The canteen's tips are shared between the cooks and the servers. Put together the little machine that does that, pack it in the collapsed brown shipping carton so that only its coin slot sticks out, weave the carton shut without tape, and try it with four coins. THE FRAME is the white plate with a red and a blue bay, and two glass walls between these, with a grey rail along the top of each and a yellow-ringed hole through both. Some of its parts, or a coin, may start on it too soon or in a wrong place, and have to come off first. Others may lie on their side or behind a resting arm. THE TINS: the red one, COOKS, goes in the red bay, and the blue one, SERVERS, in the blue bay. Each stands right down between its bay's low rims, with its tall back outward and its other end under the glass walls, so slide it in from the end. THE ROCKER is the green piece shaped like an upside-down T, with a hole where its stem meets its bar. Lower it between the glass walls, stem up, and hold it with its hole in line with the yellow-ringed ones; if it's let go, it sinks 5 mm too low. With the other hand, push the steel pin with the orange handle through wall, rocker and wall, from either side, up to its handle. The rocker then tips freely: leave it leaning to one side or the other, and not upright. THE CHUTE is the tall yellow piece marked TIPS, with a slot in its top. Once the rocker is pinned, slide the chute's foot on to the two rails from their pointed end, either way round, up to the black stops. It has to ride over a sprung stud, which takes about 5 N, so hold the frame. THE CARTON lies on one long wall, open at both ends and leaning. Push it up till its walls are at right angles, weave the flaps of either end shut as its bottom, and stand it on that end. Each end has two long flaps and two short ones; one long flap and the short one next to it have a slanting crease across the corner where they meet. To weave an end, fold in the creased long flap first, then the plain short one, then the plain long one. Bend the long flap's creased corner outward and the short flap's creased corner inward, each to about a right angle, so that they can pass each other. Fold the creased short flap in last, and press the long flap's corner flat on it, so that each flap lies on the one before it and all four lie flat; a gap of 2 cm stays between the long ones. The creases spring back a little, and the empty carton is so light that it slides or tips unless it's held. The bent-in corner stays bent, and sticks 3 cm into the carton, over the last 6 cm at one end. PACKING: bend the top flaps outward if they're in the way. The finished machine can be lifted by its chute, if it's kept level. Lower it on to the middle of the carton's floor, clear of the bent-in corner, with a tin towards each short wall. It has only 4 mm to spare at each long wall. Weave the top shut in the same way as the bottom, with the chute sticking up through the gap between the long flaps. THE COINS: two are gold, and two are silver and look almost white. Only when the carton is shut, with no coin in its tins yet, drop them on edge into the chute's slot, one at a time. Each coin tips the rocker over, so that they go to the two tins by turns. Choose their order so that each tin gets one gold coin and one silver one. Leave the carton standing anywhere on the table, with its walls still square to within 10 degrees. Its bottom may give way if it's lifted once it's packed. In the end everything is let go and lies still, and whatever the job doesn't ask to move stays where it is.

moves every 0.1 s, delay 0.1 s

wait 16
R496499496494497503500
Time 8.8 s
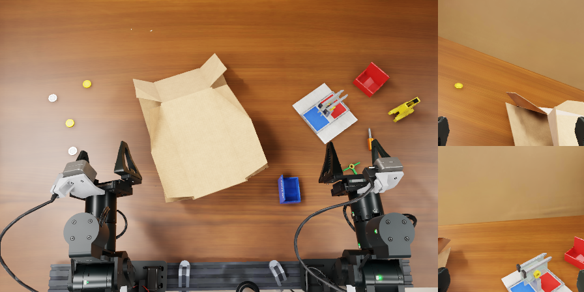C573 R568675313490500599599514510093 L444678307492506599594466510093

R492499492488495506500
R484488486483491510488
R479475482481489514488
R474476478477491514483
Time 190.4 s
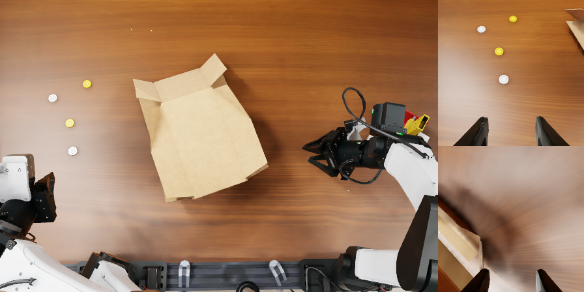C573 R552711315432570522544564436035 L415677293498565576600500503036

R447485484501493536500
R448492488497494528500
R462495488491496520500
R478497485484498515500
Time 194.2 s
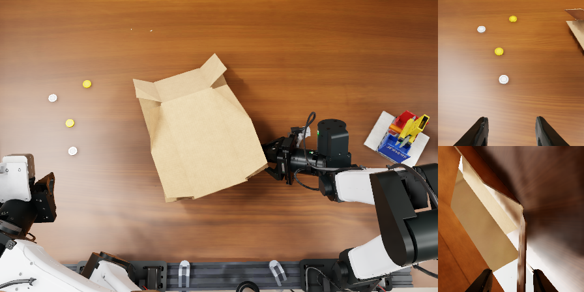C573 R521712315411539523519579441031 L415677293498565576600500503036

R494505492495496502500
R494505491495496502500
R494505491495496502500
R494505491495496502500
R494505491495496502500
R492507489495496502500
R491508487495496502500
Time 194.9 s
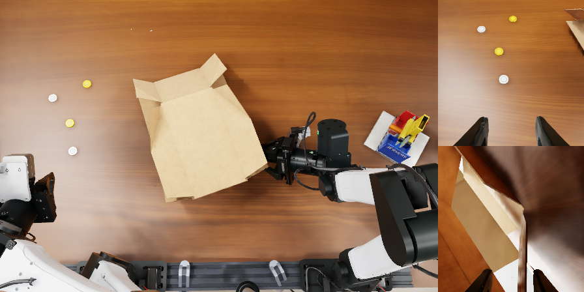C573 R521712315411539524519579441031 L415677293498565576600500503036

R492507487496497502500
R496504492496498501500
R499502497496498501500
R500500500496498501500
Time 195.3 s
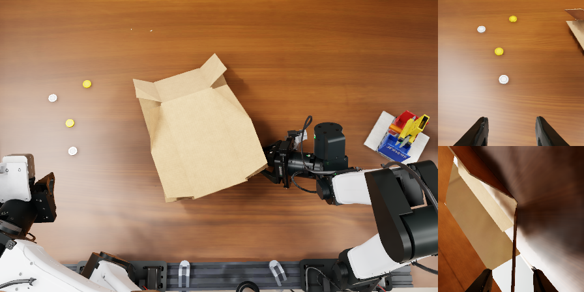C573 R520713312411539521520577440031 L415677293498565576600500503036

R499497502
R497495504501498502500
R498495503501498502500
R498495503501498502500
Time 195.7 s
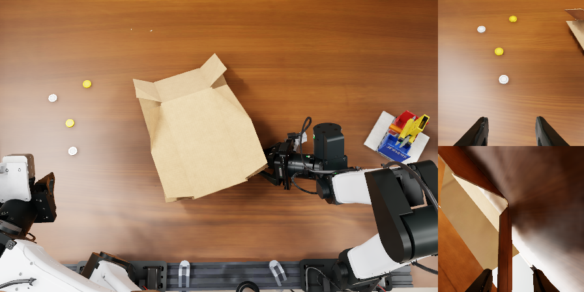C573 R520714312411541520521575438031 L415677293498565576600500503036

R498495503501498502500
R498495503501498502500
R498495503501498502500
R498495503501498502500
R498495503501498502500
R498496502501498502500
R498498500
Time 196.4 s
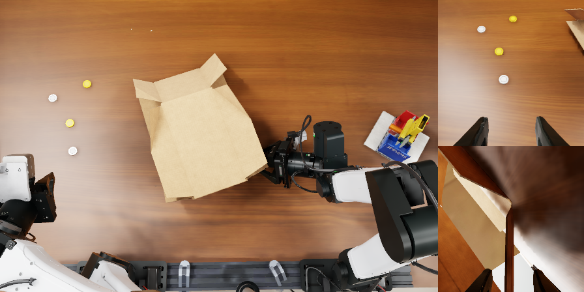C573 R520714312411540520520576438031 L415677293498565576600500503036

hold
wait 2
R499499500500499501495
R499499500500499501495
R499500500500499501490
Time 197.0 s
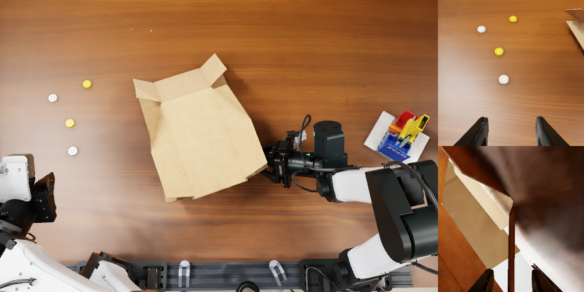C573 R520713312410539519520576438029 L415677293498565576600500503036

R499500500500499500490
R499500501500499500490
R500500501500500500491
R500501500500500500492
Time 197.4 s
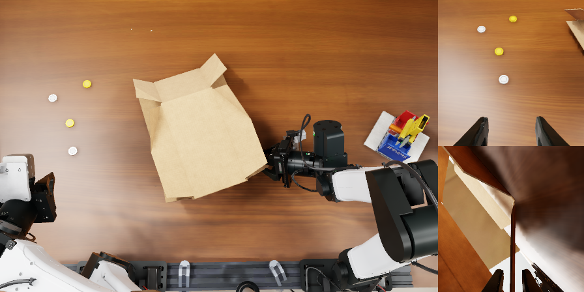C573 R519713312410539519520576439014 L415677293498565576600500503036

R500501499500500500494
R500501499500500500495
hold
hold
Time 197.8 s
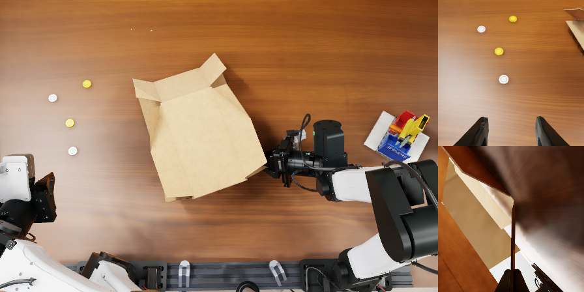C573 R519713313410539519520576439003 L415677293498565576600500503036

hold
R500501499499500500505
R498494504494500498500
R497486509489500496500
R496483514484500493500
